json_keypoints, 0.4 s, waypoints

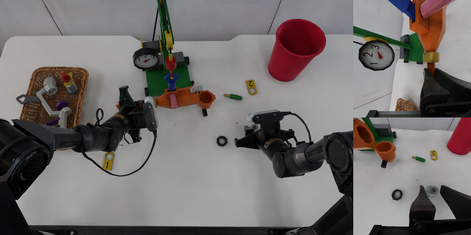R 322 -253 66, 70 11 -71, 16 -99 0, 42. L 388 90 99, 72 -29 -63, -68 -17 -71, 16. Camera -8 -24 853, 43 1 -90, -1 -100 -2
{"right": {"points": [238.1, -266.5, 150.9, 317.0, -222.7, 65.9, 326.8, -284.2, 66.1]}, "left": {"points": [301.6, 125.6, 174.2, 376.1, 87.4, 86.4, 400.7, 93.4, 112.0]}}

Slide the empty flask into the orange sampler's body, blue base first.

{"right": {"points": [238.1, -266.5, 150.8, 320.4, -243.6, 65.9, 323.5, -263.3, 66.0]}, "left": {"points": [301.5, 125.7, 174.2, 381.4, 88.8, 91.9, 395.1, 92.2, 106.1]}}
